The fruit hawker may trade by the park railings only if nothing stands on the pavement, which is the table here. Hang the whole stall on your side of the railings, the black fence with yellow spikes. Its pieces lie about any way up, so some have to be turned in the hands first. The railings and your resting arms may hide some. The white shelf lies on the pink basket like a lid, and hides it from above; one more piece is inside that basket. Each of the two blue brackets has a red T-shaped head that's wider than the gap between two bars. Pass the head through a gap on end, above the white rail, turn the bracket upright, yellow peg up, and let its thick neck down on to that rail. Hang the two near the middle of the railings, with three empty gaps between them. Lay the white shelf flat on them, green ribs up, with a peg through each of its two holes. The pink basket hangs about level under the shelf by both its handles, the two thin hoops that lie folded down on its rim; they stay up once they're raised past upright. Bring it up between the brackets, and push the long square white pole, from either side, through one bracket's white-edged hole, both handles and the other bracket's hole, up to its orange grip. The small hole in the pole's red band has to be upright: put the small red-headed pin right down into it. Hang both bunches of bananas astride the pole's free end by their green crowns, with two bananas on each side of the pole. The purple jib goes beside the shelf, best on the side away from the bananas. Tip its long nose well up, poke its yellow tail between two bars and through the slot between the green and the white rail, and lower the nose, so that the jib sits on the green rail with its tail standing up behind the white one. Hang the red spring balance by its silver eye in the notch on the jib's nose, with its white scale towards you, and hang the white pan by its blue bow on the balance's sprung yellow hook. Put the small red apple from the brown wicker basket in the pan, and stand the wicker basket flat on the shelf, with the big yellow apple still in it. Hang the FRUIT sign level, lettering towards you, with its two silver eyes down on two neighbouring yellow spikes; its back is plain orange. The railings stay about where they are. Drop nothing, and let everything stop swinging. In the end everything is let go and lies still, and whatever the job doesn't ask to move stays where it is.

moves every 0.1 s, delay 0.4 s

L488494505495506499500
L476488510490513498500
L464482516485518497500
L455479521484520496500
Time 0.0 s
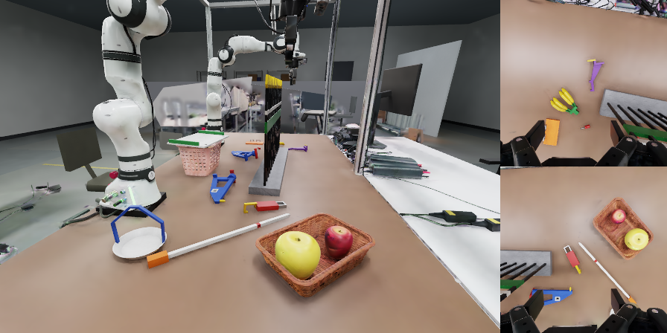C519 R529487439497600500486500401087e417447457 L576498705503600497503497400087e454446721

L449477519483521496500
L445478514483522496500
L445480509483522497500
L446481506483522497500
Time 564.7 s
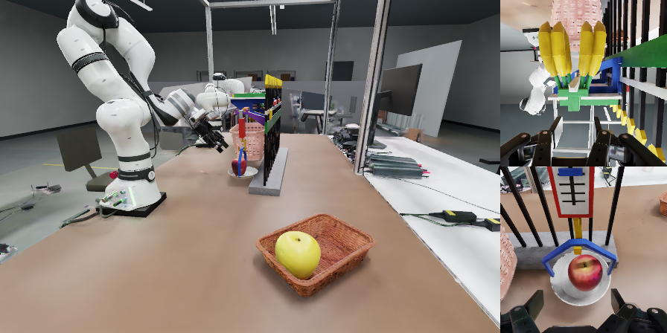C519 R471574524570570487482500402087e362449478 L517517671483500402598499483046e428496799

L494506506503502499500
L495505505
L497503504
L498501502
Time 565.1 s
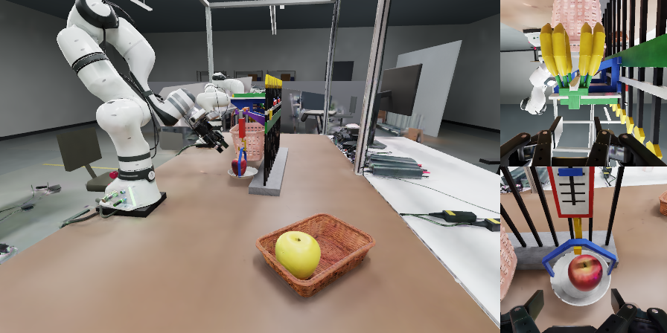C519 R471574524570570487482500402087e362449478 L517517672482501402598498482046e427496799

hold
hold
hold
hold
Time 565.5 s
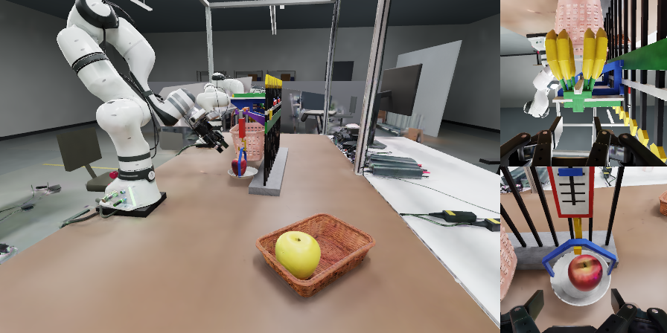C519 R471574524570570487482500402087e362449478 L516519674481503402598497481046e426496799

hold
hold
hold
hold
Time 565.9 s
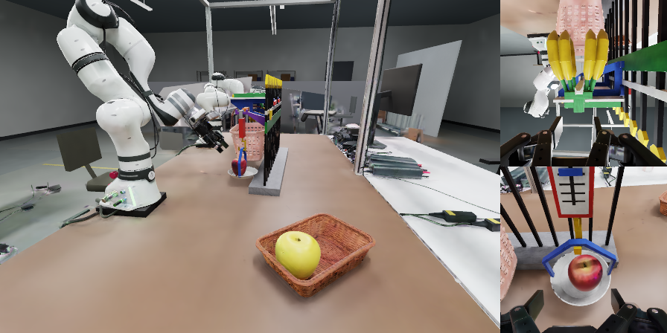C519 R471574524570570487482500402087e362449478 L516519674481503402598498481046e426496799

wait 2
L500506512502504497500
L501512526504509494500
L503514533505511493500
L507519540506513492500
L508523542507515490500
L509520534505513491500
L509522534505514489500
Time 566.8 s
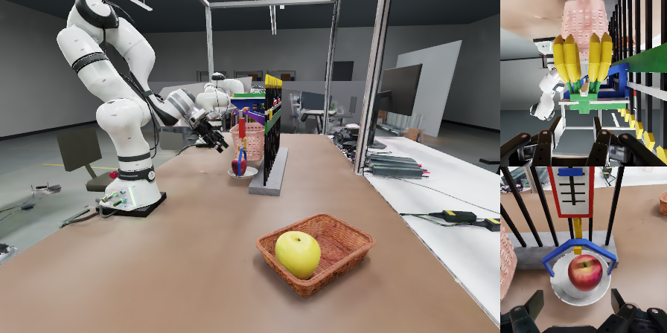C519 R471574524570570487482500402087e362449478 L514520677476506403597496476046e426496799

L508525535506516488500e532487492
L507521529505514490500e527487492
L508523531506515489500
L507526533506517488500
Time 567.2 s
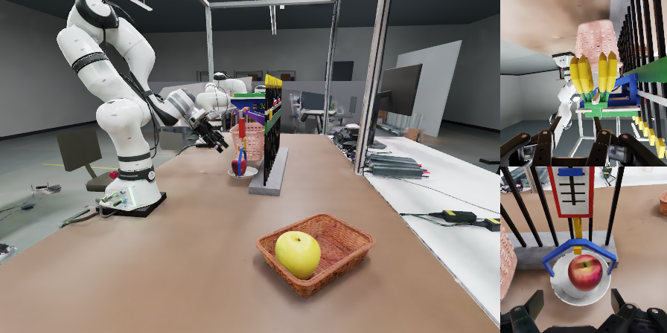C519 R471574524570570487482500402087e362449478 L515526689465515408592491463046e430495799

L506521526505514490500
L507523528505515489500
L506526530505517488500
L505532534506519486500
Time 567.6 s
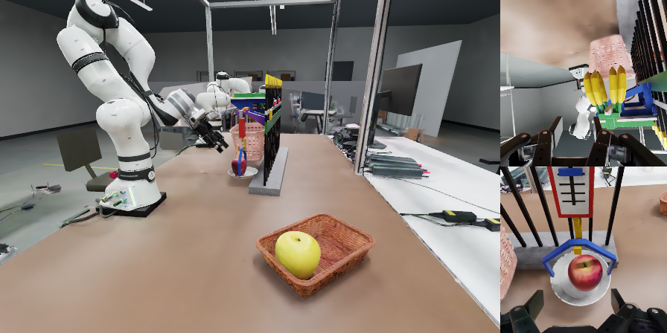C519 R471574524570570487482500402087e362449478 L515532698453525415585486449046e436494798

L506534536507521486500
L506535535507522486500
L506536535507522486500
L506537534507522486500
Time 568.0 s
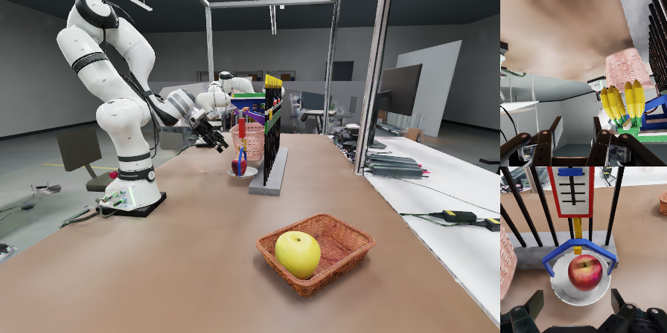C519 R471574524570570487482500402087e362449478 L515541707443539428572482433046e443494796

L505537534507522486500e519486487
L504525524504516490500e513487489
L504525524504516491500
L504528527505518490500
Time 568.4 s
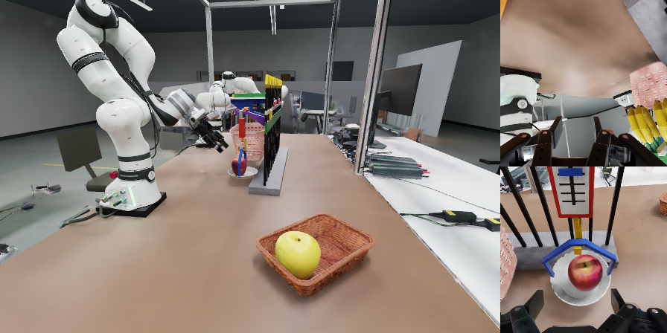C519 R471574524570570487482500402087e362449478 L515552716437552443557481420046e449493795

L503524523504515492500
L503526524504516492500
L502530526504517491500
L501526522503516492500
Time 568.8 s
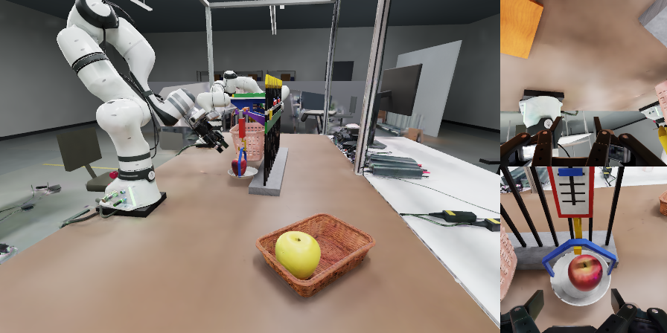C519 R471574524570570487482500402087e362449478 L516563725435564460539483409046e452492793

L499529522503516492500
L499532524504517491500
L500530521504516492500
L501533522503516491500
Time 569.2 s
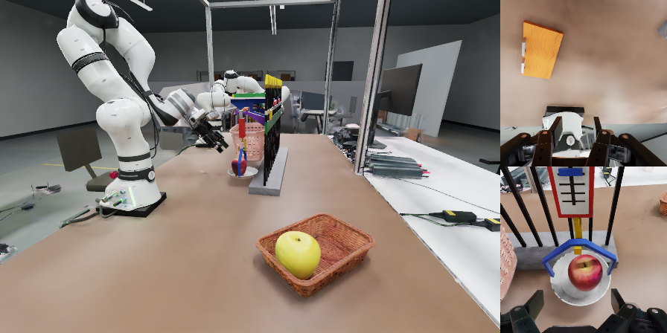C519 R471574524570570487482500402087e362449478 L517571733436572474524486404046e454492792

L502534522503516491500
L502533523503515491500e493489498
L500524515501511493500e494489497
L499520513500510494500
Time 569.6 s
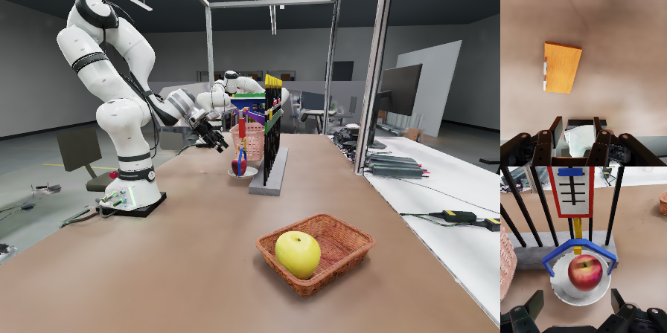C519 R471574524570570487482500402087e362449478 L518579740439578488510492401046e454492792

L498517514500509495500
L498517514500509495500
L498517512500508495500
L498515509500508496500
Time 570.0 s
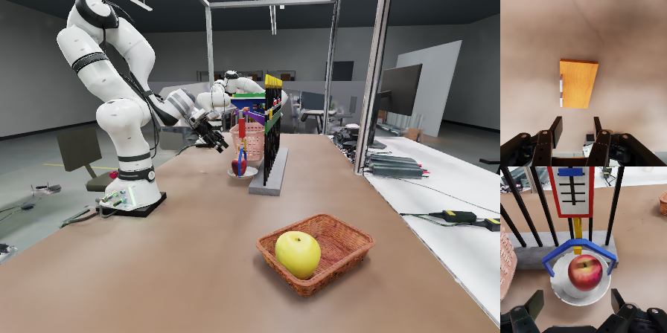C519 R471574524570570487482500402087e362449478 L519587746443582498499496400046e454492792

L498513507499507496500
L498512506499506497500
L498512506499506497500
L498512507498506497500
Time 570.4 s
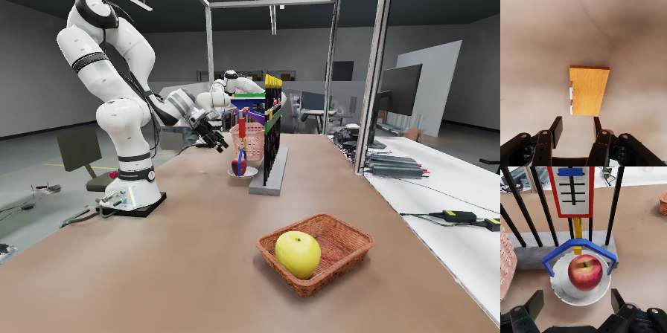C519 R471574524570570487482500402087e362449478 L519590750446584503493499400046e453491792

L498510505498506498500
L497508503498505498500
L497506501497504499500
L497505500497503499500
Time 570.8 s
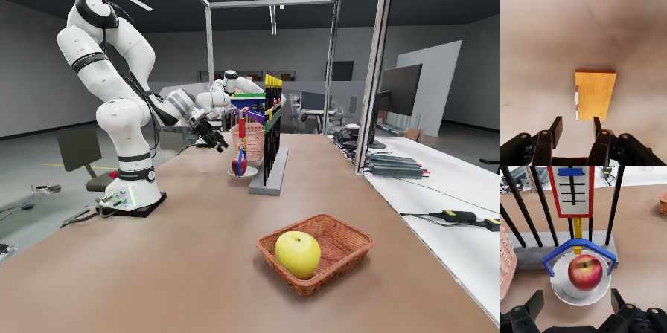C519 R471574524570570487482500402087e362449478 L519593752449585507489502401046e452491793

L497505500497503499500
L498505500497503499500
L497503500498502499500
L497502500
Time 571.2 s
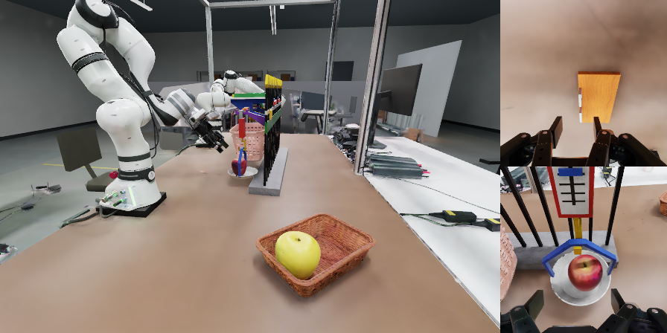C519 R471574524570570487482500402087e362449478 L519594753449586508487502401046e452491793

hold
hold
hold
L501499498
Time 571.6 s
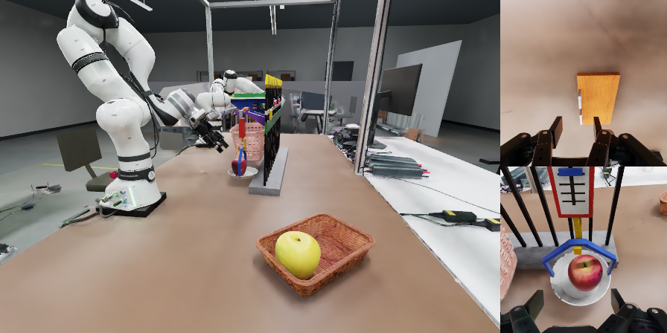C519 R471574524570570487482500402087e362449478 L519595753451587508485501401046e451490793

L501499498
L501499498
L501499498
L501499498
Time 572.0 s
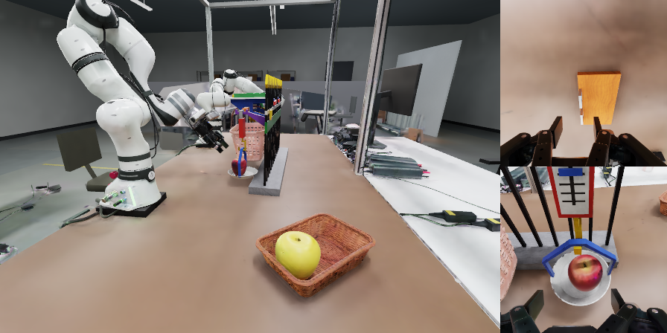C519 R471574524570570487482500402087e362449478 L519595753451587508485501401046e450490792

L501499498
L502509498
L504519499
L503527499
L504531500500500499500
L503529502
L502526502
L499524502
L497523501
L495522499
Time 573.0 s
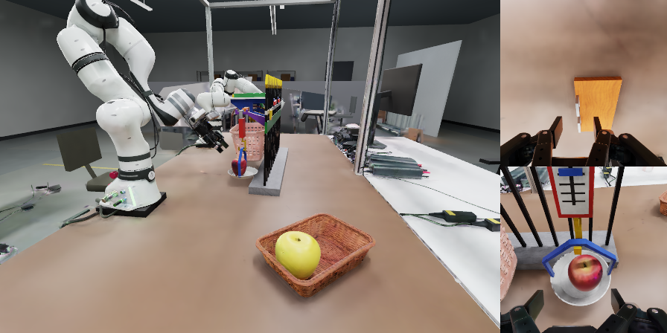C519 R471574524570570487482500402087e362449478 L518602753450586507485500401046e452491792

L495522498
L497517497
L499512497
L501508498
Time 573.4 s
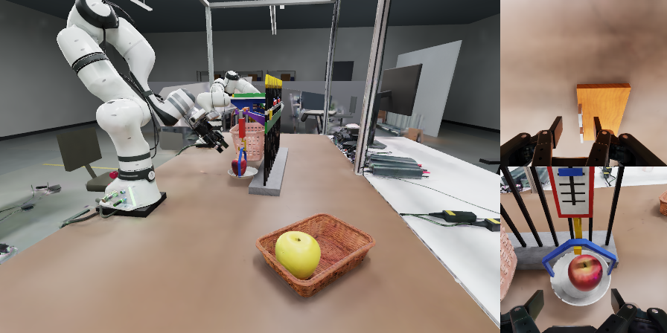C519 R471574524570570487482500402087e362449478 L517607754450586507485500401046e453492793

L502507498
L502506498500499498460
L502506498500499498460
L502506498500499498460
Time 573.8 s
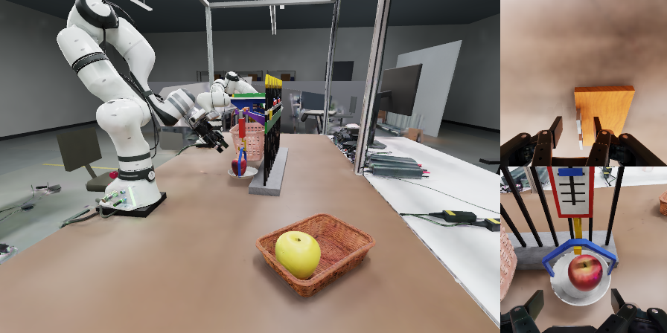C519 R471574524570570487482500402087e362449478 L515610754450586507485499401046e452494794

L501504498500499499467
L500502498499499499477
L499500499500499500487
L499499500500500500493
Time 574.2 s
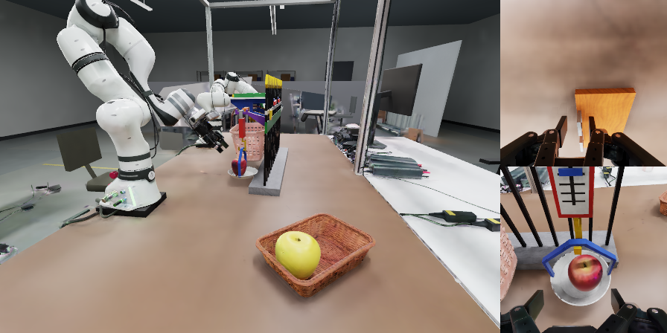C519 R471574524570570487482500402087e362449478 L516611754451587508484500401028e452495794

L499499500500500500494
L499499500500500500494
hold
hold
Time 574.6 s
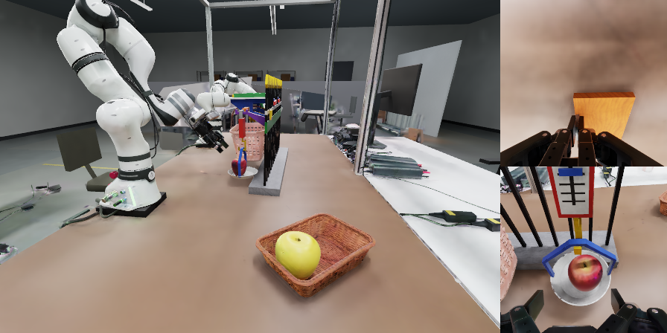C519 R471574524570570487482500402087e362449478 L516612754452587507485500401006e452496795

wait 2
L501493500
L502487500
L503474500
L502462500
L501452500
L500446501
L497459502501501503494
L496473503501501504494
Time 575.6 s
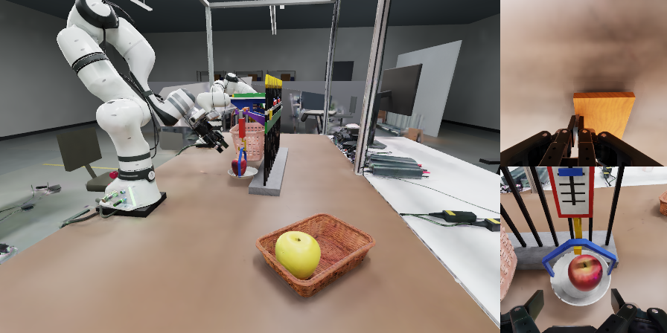C519 R471574524570570487482500402087e362449478 L517609753453588507485500401006e450496795

L494486503501502504494
L493492501501502504494
L493494501500502504494
L494494501500502504494
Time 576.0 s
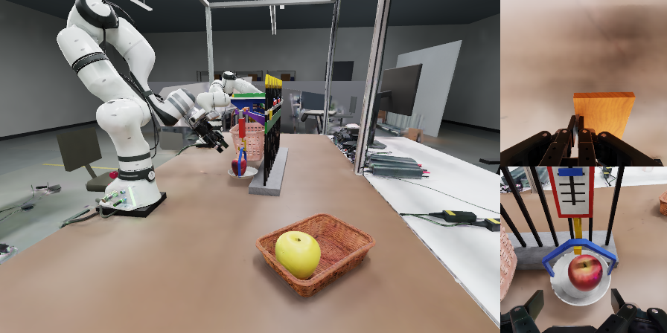C519 R471574524570570487482500402087e362449478 L519596753455589506487500401006e447493795

L495494502500502504494
L498495502501502503494
L500497502
L502499502
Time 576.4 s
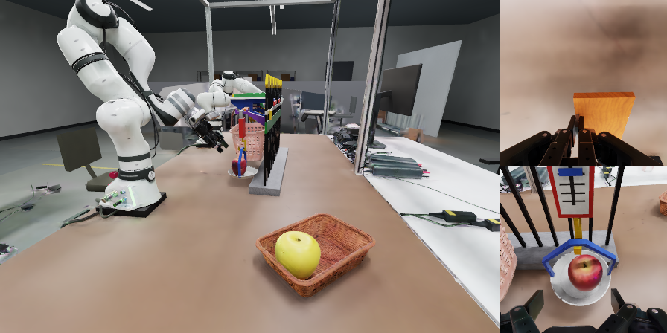C519 R471574524570570487482500402087e362449478 L518595753453588506487499401006e447491794

L502501501
L503502501
L502502500
L502502500
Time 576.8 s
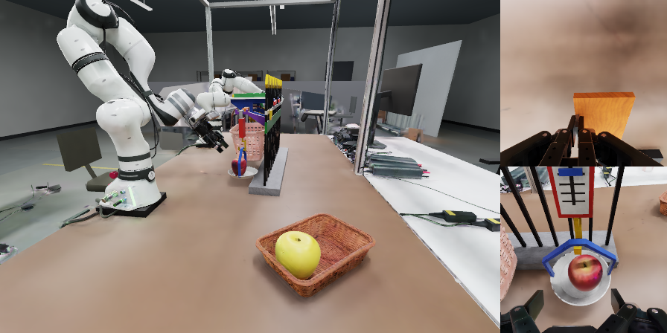C519 R471574524570570487482500402087e362449478 L517593753451587508485500401006e448489793

L501501499
L501501498
L501501497
L501501497
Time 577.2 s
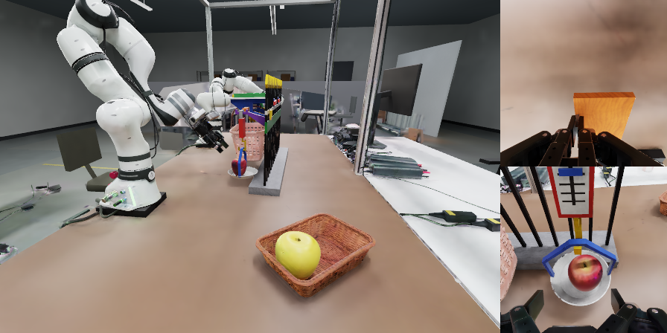C519 R471574524570570487482500402087e362449478 L517594754451587508484501401006e449488792

L501501497
R499493502496497498500 L496489489498495499494
R498486504492495496500 L492478480497491499494
R498479506489493493500 L488467474497488498494
R500478505490495493500 L488471480499489498494
R500469507487494490500 L481463475499486499494
R499461509483492488500 L475456467499482500494
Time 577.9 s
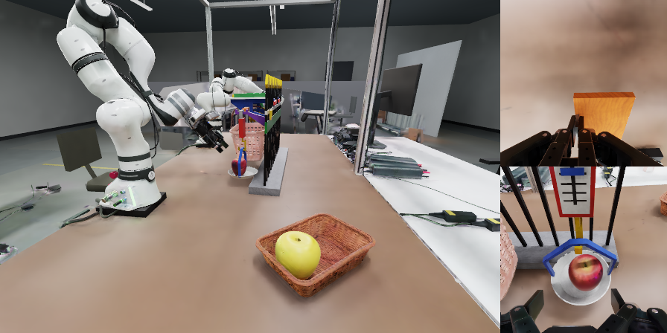C519 R470574525570570487484498401087e361450477 L517592751450587505487498401006e448487792

R497453513480490487500 L471447460498479501494
R495448516479489485500 L469443457499478501494
R493443517478488485500 L467444457499477503494e461478493
R492441518478488485500 L467445456499476504494e462478492
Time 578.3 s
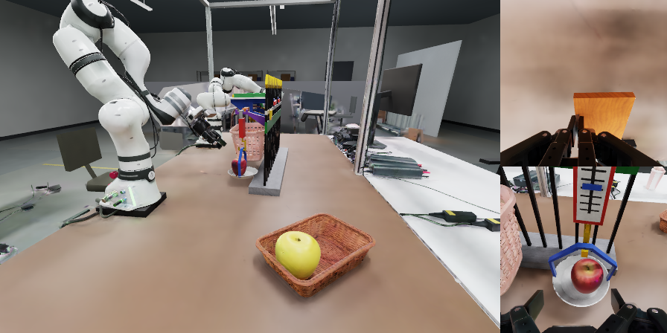C519 R469569526576564485491487401087e357451473 L515581743451587494500493400006e443485792

R491438518477489485500 L466448456500476506494
R490436519477489485500 L467449456501476508494
R488434520477489485500 L468451454501477510494
R487432522478489485500 L468453452501477511494
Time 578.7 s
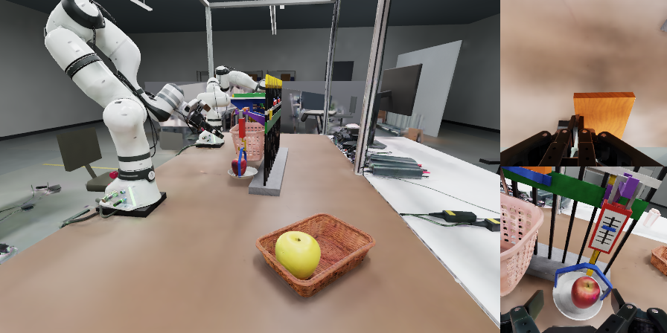C519 R467557531584552483500470405087e352453468 L509564730451585480519488403006e436482792

R486431522478489484500 L468455451501477513494e477480486
R487430523478488484500 L468456450501477515494e478479485
R488432523477488484500 L469458449502478517494
R488434522477488484500 L472461447503478518494
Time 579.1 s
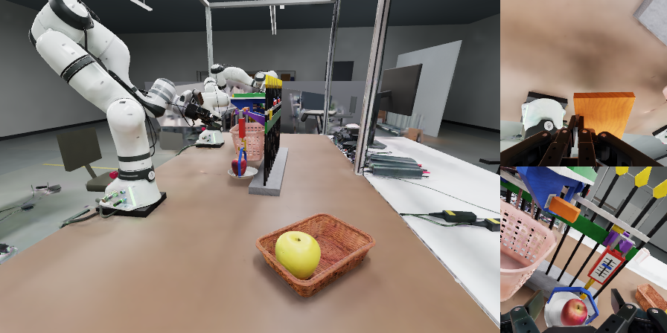C519 R463539538593535485507447416087e345456461 L501544714451579463544486411006e427478790

R490438520477489484500 L473464443504479519494
R490441519478489484500 L474466441504479521494
R492449516480490486500 L477473446505482520494e492476479
R493456514483492487500 L481480452506484518494e493476479
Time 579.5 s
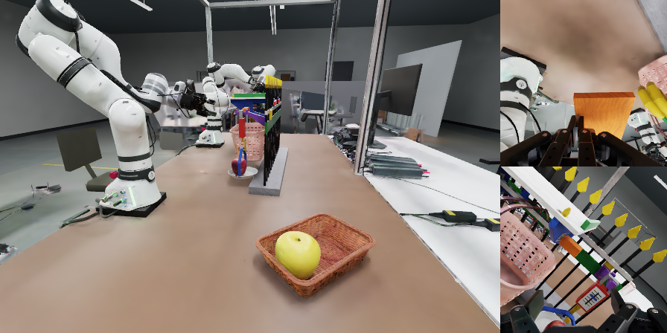C519 R459524544597521491509431428087e341459456 L493528701447570452560490420006e423475788

R494461512485492488500 L484486457506486516494
R496471509489494491500 L489495468506488512494
R497473509489494492500 L489496468506489513494
R497475510488493492500 L488494466506489514494
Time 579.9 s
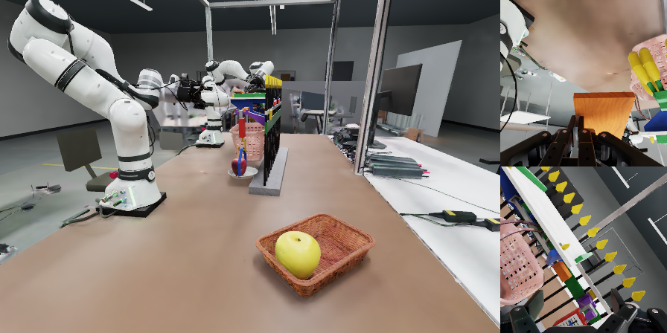C519 R456509550600506501506415447087e338463451 L485512682442557442573504432006e423470784

R496474511487492492500 L486491461506488516494
R496479509490493493500 L489496467506491513494e497485484
R496480508489493493500 L489497465507491513494e499483482
R496480508488492492500 L489496462508491514494
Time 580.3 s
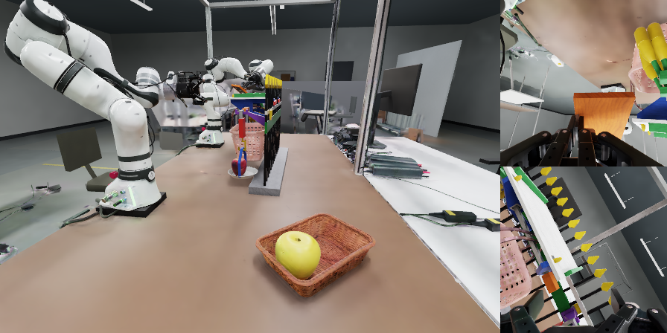C519 R455502553600498506501409458087e337464449 L482505673440551438577514438006e423466781

R496479508487492492500 L487494457508490516494
R497482505490493493500 L490499465507492513494
R496482505490493493500 L489499464507493514494
R496482506488493492500 L489497461508492515494
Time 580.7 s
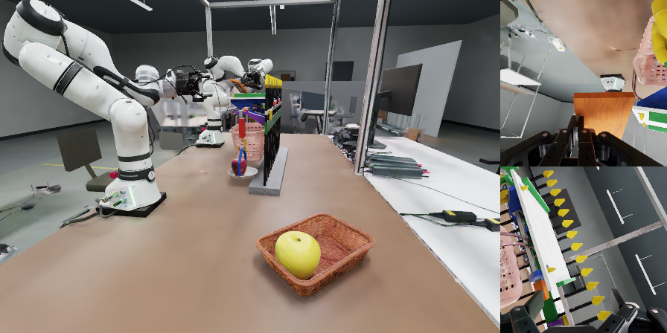C519 R454498556599494512498406467087e336465447 L478499665438544435578523442006e423464778

R496481507487492492500 L487494456508492517494e505485481
R496484505490493493500 L490499464508493513494e503486482
R496484505490493493500 L490501463508493513494
R496484505488493492500 L491500461509493514494
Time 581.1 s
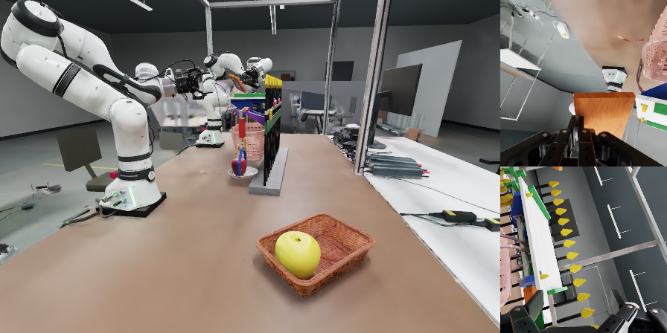C519 R453494558597489520494403477087e335466445 L475494655436538433577534446006e425460774

R496483506487492492500 L489497456509493516494
R496486504490493494500 L492501464508494513494
R496486504490493493500 L492501462509494514494
R495486505488493493500 L493499460509494515494
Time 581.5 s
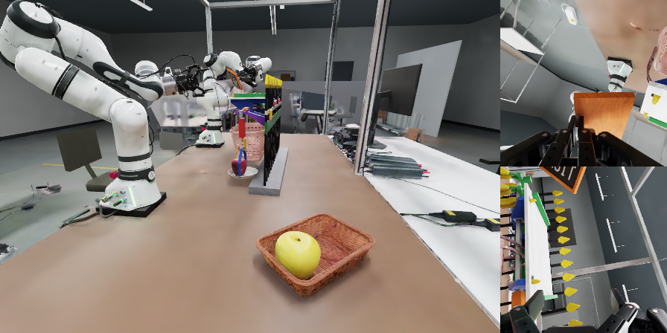C519 R453489560595485528487401489087e334468443 L471487644435530431573547451006e427457770

R496485506487492492500 L492495455510494516494e506484473
R496487504490494494500 L494500463509495512494e504486475
R496487504490493493500 L495501461510495512494
R495487505488493493500 L495500458510494513494
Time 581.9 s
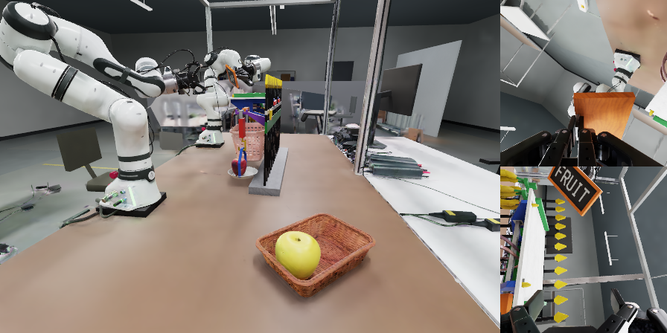C519 R452486562591482536481402499087e334468442 L467482634433523429568558454006e429454766

R495486506487492492500 L494498453510494515494
R496487504490494494500 L496502461510495512494
R496487505491494494500 L496504463510496512494
R496487506491494495500 L498505465510496511494
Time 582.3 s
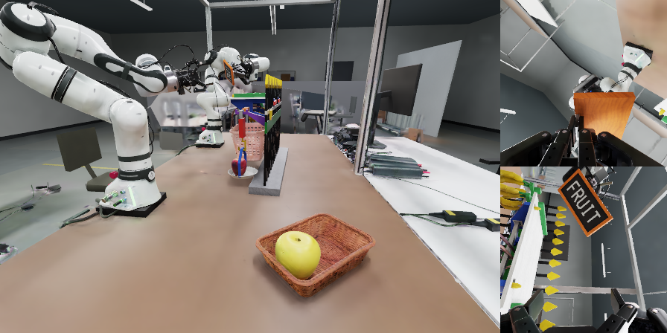C519 R452483564588481544474404509087e334469440 L464477623432516428561567457006e431451761

R496487507491494495500 L499505467509496510494
R496487507492494496500 L499507469509496509494
R496488507494495496500 L500509472509496508494
R496489506495496497500e500500500 L501511476509496507494e498492480
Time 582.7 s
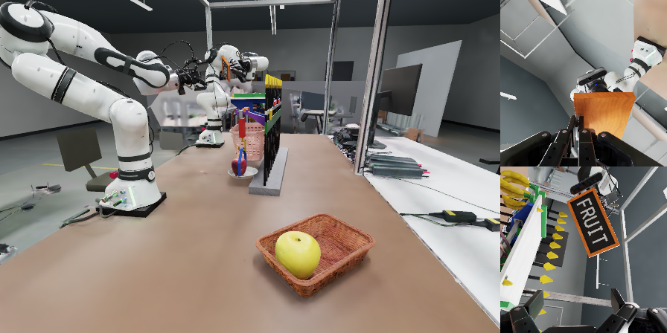C519 R451481565584480550468407517087e335469439 L461472614432511428553575460006e434449756

R496491506495496497500e499500502 L501512480508496506494e497493482
R497492506496497498500 L503514484508496505494
R498489506495496497500 L505516488508496503494
R498487507493495496500 L507517491507496502494
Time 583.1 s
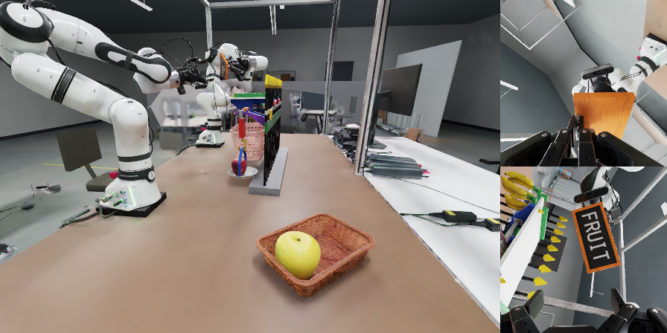C519 R451480566581480555464409522087e335469438 L459469607431507428548579462006e435447751

R499485507490493495500 L507518493507496502494
R499485508490493495500 L507518493507496502494
R498488508493494497500 L506518494507496502494
R498492508496496499500 L506518493507496502494
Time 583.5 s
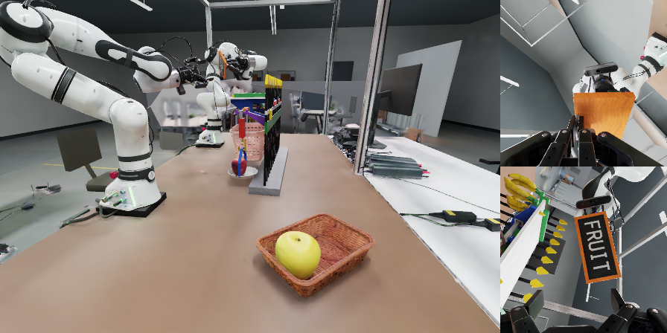C519 R450479567579481558460412526087e336468437 L458468605431506428546581463006e435447749

R498496508498497500500 L504517495506497502494
R499497507 L502513497504498501494
R499496507 L500508500
R499496506 L499503502
